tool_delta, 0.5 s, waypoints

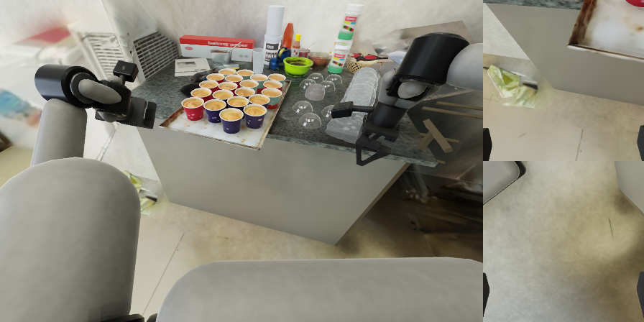R 319 326 371, 0 100 1, 53 -1 85, 89. L -293 296 477, -13 67 73, 98 20 -1, 89. Base. Camera 446, 1 70 71, 100 -1 0

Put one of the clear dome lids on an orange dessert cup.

R500500500 L500500500500500500500 B525497508
